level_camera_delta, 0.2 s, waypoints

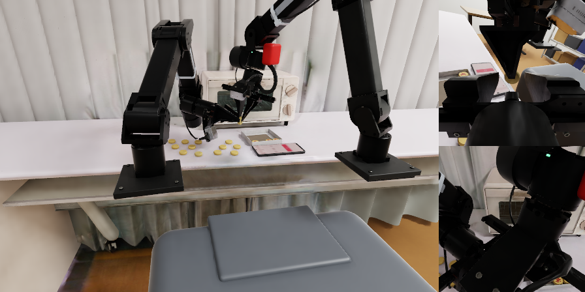R 69 236 764, -25 96 -15, 87 15 -47, 8. L 59 241 765, 91 17 -39, -35 -23 -91, 43. Camera 352, 0 40 92, 100 0 0

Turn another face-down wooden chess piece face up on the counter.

R501500500485555491496 L500500499500500500501
